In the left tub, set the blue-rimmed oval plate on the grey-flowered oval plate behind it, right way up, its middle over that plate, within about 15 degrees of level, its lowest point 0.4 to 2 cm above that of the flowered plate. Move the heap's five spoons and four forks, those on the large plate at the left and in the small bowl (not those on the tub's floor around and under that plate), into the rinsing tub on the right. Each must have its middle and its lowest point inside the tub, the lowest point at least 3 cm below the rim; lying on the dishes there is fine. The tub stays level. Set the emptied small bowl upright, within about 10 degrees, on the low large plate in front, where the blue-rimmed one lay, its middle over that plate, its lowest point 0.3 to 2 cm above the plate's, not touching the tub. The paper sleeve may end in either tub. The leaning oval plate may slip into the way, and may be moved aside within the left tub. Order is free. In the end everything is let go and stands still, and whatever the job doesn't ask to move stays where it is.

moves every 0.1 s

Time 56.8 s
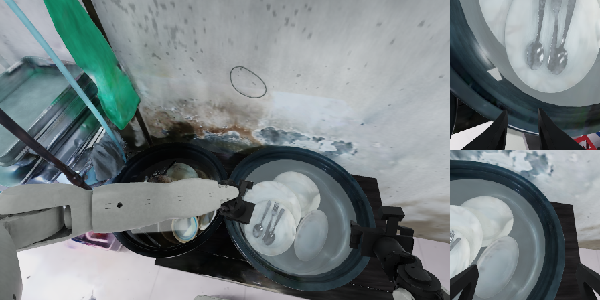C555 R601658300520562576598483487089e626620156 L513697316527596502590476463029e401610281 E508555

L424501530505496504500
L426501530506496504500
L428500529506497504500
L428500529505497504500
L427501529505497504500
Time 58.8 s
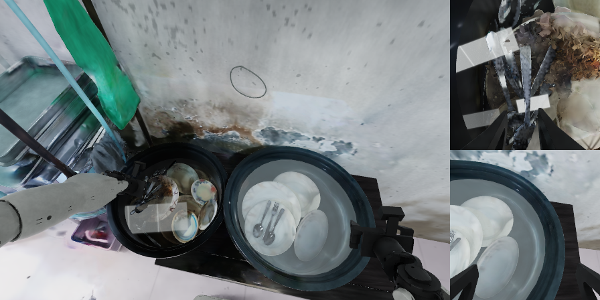C555 R601658300520562576598483487089e625620156 L410727357510594532596499473029e379600265 E508555

L504518507
L501514506
L500510503
L500507502
L501503500
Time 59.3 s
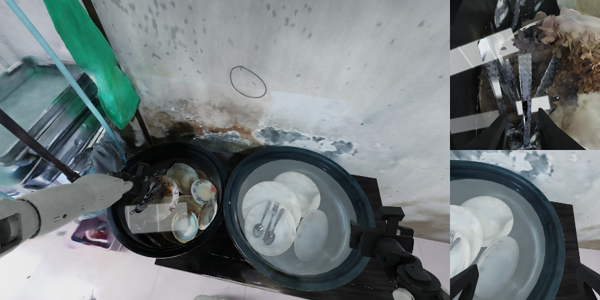C555 R601658300520562576598483487089e625620156 L411732359510594533596499473029e383604268 E508555

hold
hold
hold
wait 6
L500502500500499501500
L500505500
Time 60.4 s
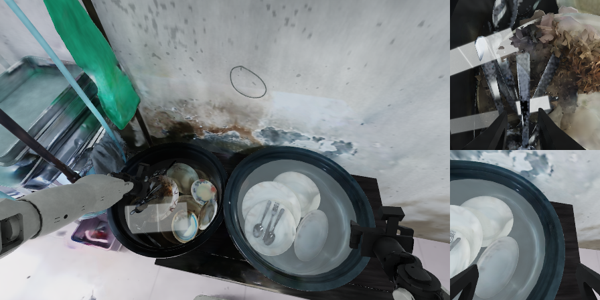C555 R601658300520562576598483487089e625620156 L410733359510594533596499473029e384605268 E508555

L502511501500497500500
L505515502500497500500
L506515502
L507512503
L504507504
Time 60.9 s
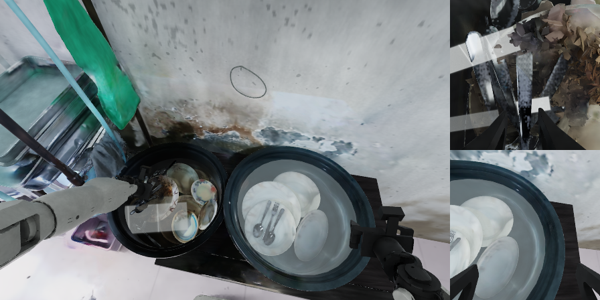C555 R601658300520562576598483487089e625620156 L411740360508594533597500476029e389609269 E508555

L502504504
L502502502
L502500502
L502499501
L502499501
L502499501
L502499501
L502499501
L502499501
L502499500
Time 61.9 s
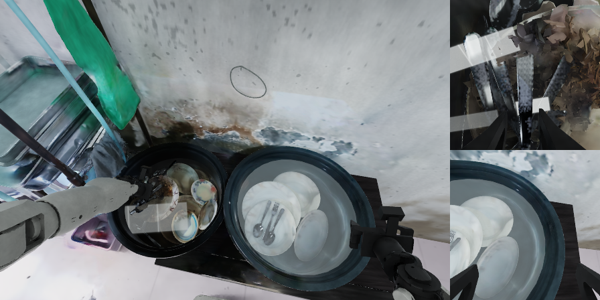C555 R601658300520562576598483487089e625620156 L411741360508594533597500476029e390610269 E508555

hold
hold
hold
hold
L499499500500500500471
L499499500500500500471
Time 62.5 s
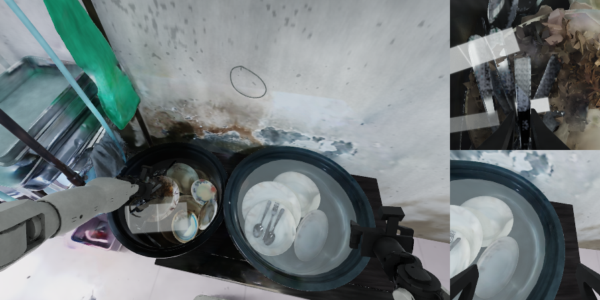C555 R601658300520562576598483487089e625620156 L412741361508594533597500476015e390610270 E508555

L499499500499500500486
L499500499499500500490
L499500500500500500490
L500500500500500500490
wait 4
L501496500
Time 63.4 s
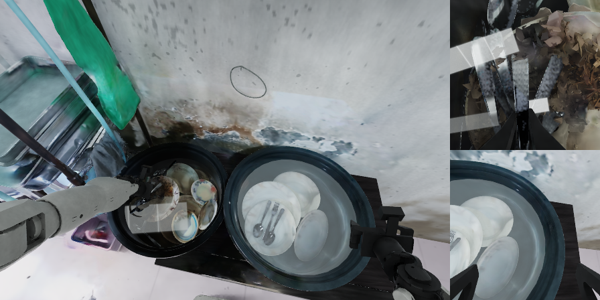C555 R601658300520562576598483487089e625620156 L412740361509594533597499476011e390610270 E508555

L501493499
L505488499500500502490
L510484500501499503490
L515486501502499506490
L521489501502500507490
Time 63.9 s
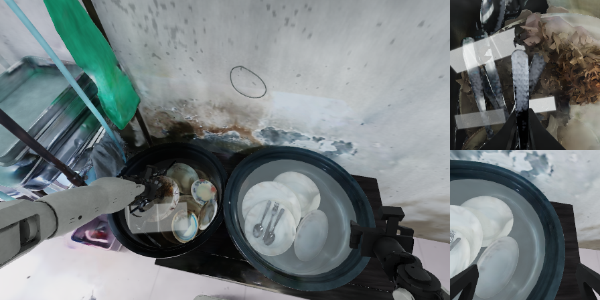C555 R601658300520562576598483487089e625620156 L416737359501594534597508476011e389609269 E508555

L528492500502500507490
L532494500503500507490
L533491500503500509490
L530487500503500512490
L522481500504500516490
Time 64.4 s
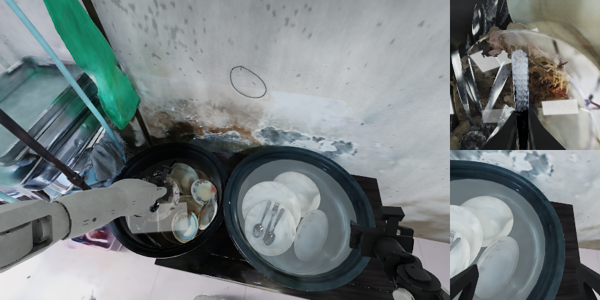C555 R601658300520562576598483487089e625620156 L427734359484591538594526477011e392611271 E508555

L516477501505501519490e510510499
L512479502504501516490e509510498
L509486500503500511490
L505495496501500505490
L501498497
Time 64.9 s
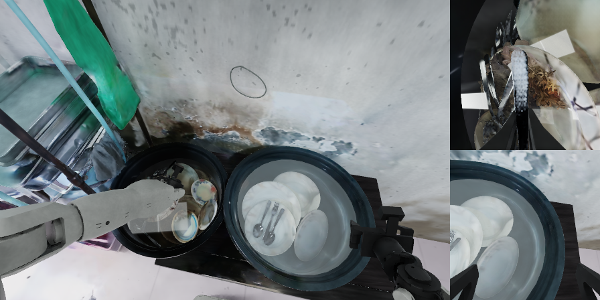C555 R601658300520562576598483487089e625620156 L433726360463582544584549479011e396615271 E508555

L499498499
L498497501
L497497501
L497497501
L497497501
L497498501
L498499501
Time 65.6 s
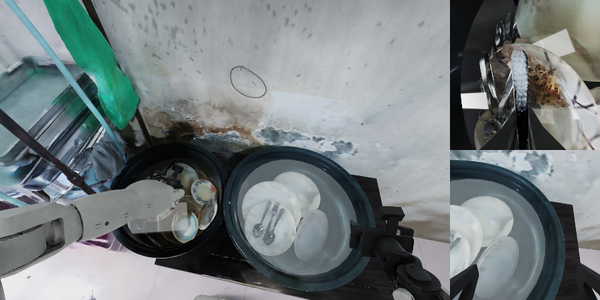C555 R601658300520562576598483487089e625620156 L433726359463582544584549479011e396615271 E508555

hold
hold
L506493498499501499490
L511487497499501498490
L522475494498502495490
L530465495498502493491
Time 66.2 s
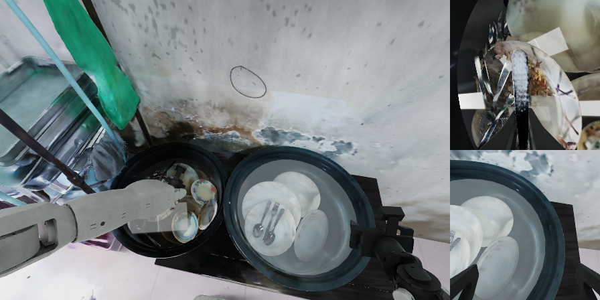C555 R601658300520562576598483487089e625620156 L439721356468585542586545476011e394614270 E508555

L540456493498503491491
L547452492497503491490
L555458487496504490490e497497499
L561464485496504489490e503502501
L565477480496504489490
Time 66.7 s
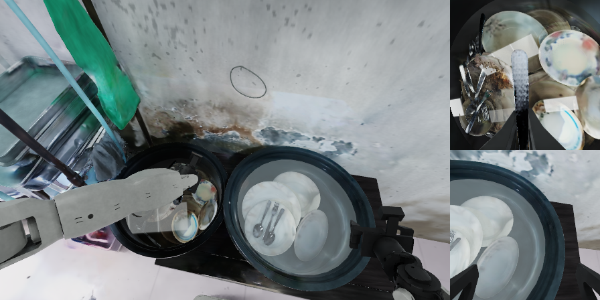C555 R601658300520562576598483487089e625620156 L463699352484591539591529470011e392611271 E508555

L571487475495505488490
L575492476496505488490
L575495476496505489491
L575495478496504489490
L575495478496504489490e532514513
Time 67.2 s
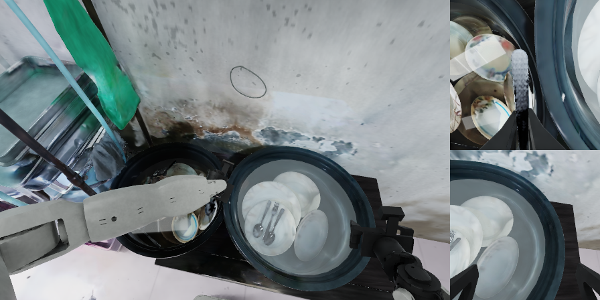C555 R601658300520562576598483487089e626620156 L497697340504595532592509462011e403618274 E508555

L575495478496504489490e534513514
L575493480496504489491
L575498482497504488490
L575506481496505487490
L567523483496505488491
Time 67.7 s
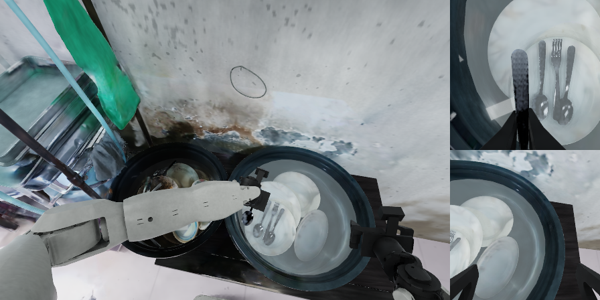C555 R601658300520562576598483487089e626620156 L532698331525594525589488455011e419626278 E508555

L560539483495504488490
L544549486495504490491
L533550490496503491491
L522542497497502494491
L517535499498501495491
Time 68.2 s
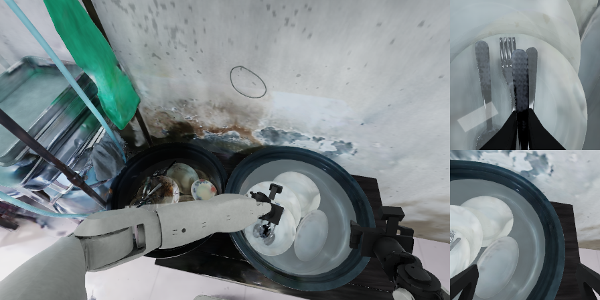C555 R601658300520562576598483487089e626620156 L549721326541590516583471452011e434633276 E508555

L513523499499501496491
L511514499
L509505498
L507500498
L504498499
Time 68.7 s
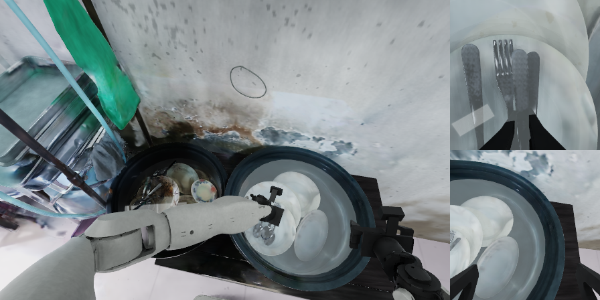C555 R601658300520562576598483487089e626620156 L551727327543589516582469452011e438634276 E508555

L503498499
L503498499
L502499500
L502499500
L501499499
L500499499
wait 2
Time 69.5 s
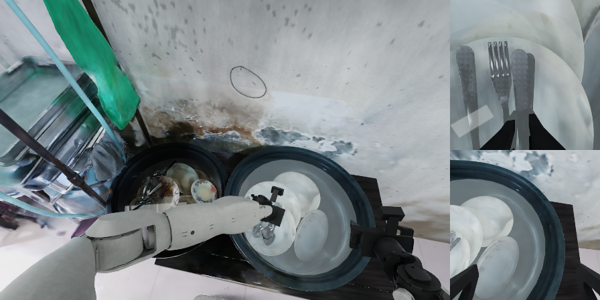C555 R601658300520562576598483487089e626620156 L552726326544589515582468452011e439634276 E508555

L499500501500500500523
L499500500500500500523
L500499500500500500518
hold
hold
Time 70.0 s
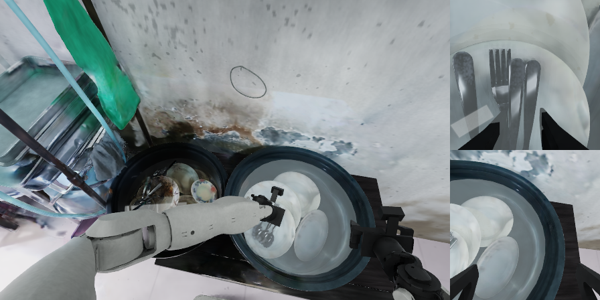C555 R601658300520562576598483487089e626620156 L552726326544589515582468452032e439634276 E508555

hold
hold
hold
hold
L498491500
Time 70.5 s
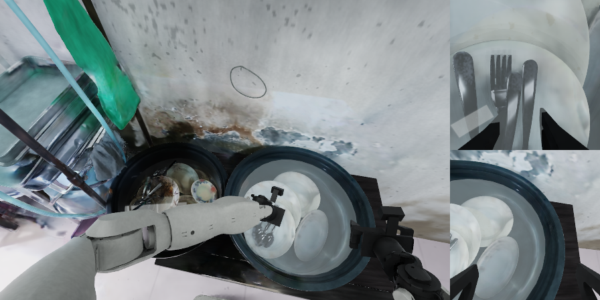C555 R601658300520562576598483487089e626620156 L552726326544589515582468452032e438634276 E508555

L496483500500501501500
L491466501
L485454505501501502500
L472443510502501503500
L463440512502502505500
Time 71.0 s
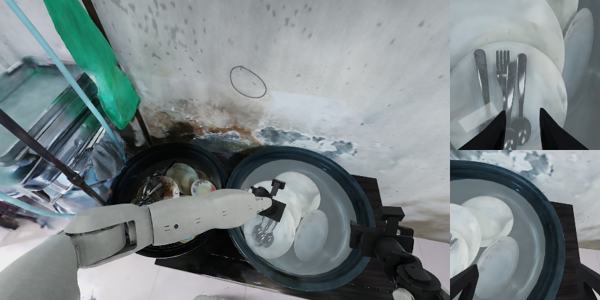C555 R601658300520562576598483487089e626620156 L547706326541590515581471449032e427629277 E508555

L446456515501502505500e452477502
L433473519502502505500e448474499
L422492520502501505500
L419501518501501506500
L419503519501501506500
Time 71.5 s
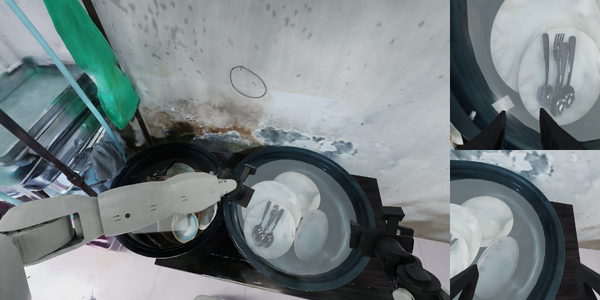C555 R601658300520562576598483487089e626620156 L515697334535592516581478446032e404617277 E508555

L421501520501501505500
L423499521502501505500
L423499521502501505500
L423501519501501505500e465464494
L422503520501501506500e469466494
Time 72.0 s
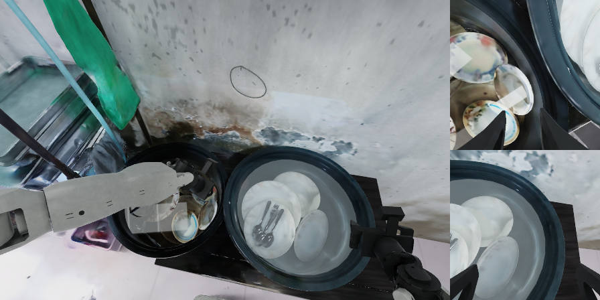C555 R601658300520562576598483487089e625620156 L480699341530594515580484442032e386603273 E508555

L421504523503501506500
L424505524503500505500
L425513518502500505500
L426519514501501505500
L429521512501501505500
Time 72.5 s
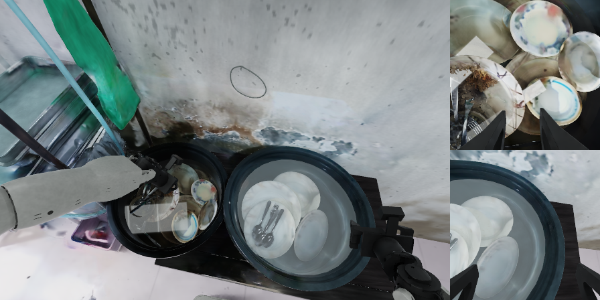C555 R601658300520562576598483487089e625620156 L448704350524596518579492439032e377594269 E508555

L432520513501500504500
L438517514502500504500
L442517514502501504500
L454524512501501503500
L465530512501500503500
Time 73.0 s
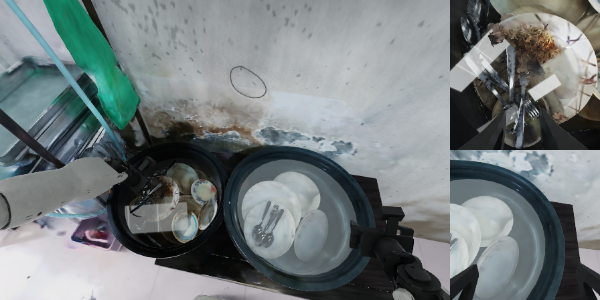C555 R601658300520562576598483487089e625620156 L414717356516597520579499438032e377593268 E508555

L487534510
L506536507e526529509
L513534504e525529507
L512531500
L508523500
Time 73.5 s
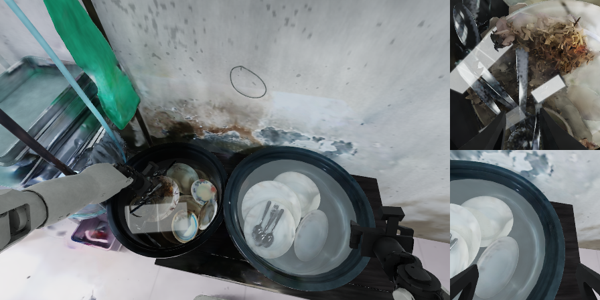C555 R601658300520562576598483487089e625620156 L414732359516597520578500438032e387604272 E508555

L505516502
L504510503
L503507501
L503504500
L503502499
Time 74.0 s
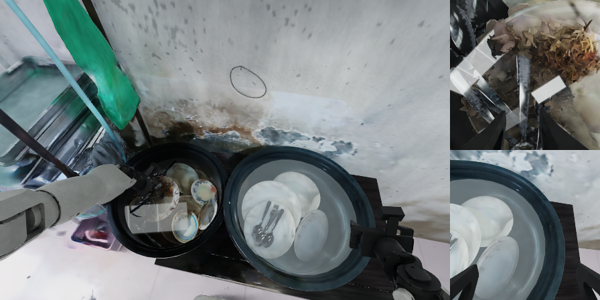C555 R601658300520562576598483487089e625620156 L415736361516597520578500438032e390607274 E508555

L501501498
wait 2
L502504500
L504507502
L507512504
L510516505
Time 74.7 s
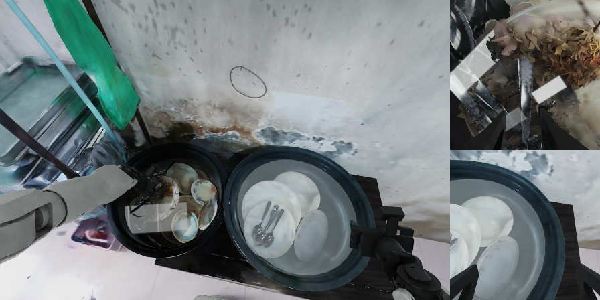C555 R601658300520562576598483487089e625620156 L415739362516597520579500438032e394609275 E508555

L509517504
L508515502
L508513498
L508512495
L509509492
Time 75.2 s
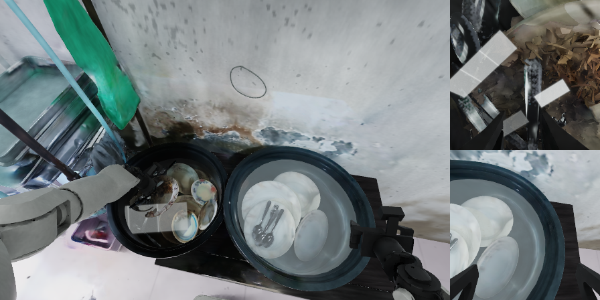C555 R601658300520562576598483487089e625620156 L415743367515596523579502439032e400613278 E508555

L510508490497501499500
L510508489497501499500
L510507489497501499500
L510507489
L510507489
L510507489
L510507489
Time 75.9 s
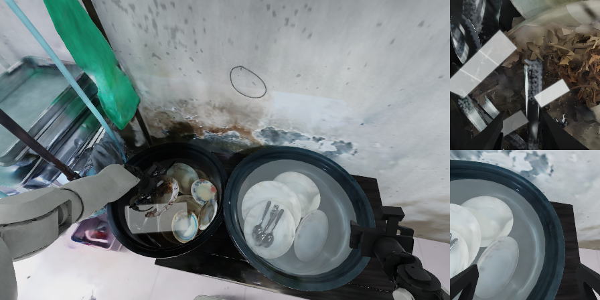C555 R601658300520562576598483487089e625620156 L415743367515596523579502439032e401613278 E508555

L510507489498501499468
L510506489498501499468
L512507487497501498483
L510507487497501498490
L505505491497501499490
